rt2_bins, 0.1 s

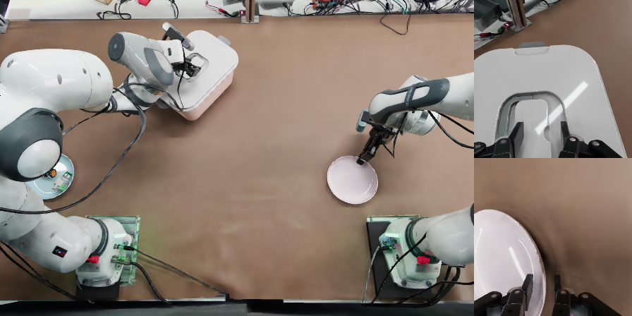R 290 -414 22, -40 23 -88, 76 -45 -47, 26. L 598 214 184, 43 -41 -80, -69 -72 -1, 44. Camera -46 37 1051, 32 2 -95, 0 -100 -2

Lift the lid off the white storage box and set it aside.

0 128 128 128 128 128 128 175 128 128 128 127 128 129 121
